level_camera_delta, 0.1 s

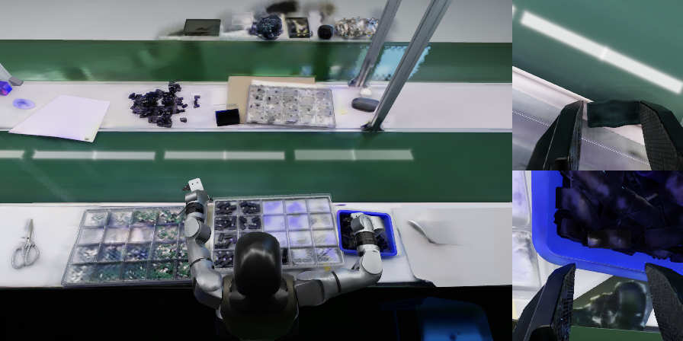R 393 1022 334, -1 100 -2, 99 1 12, 41. L -226 1075 540, -16 91 38, 92 0 40, 32. Camera 1086, 1 84 54, 100 -1 0

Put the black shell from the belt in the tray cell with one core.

R500500500500500500499 L501465499501500500468
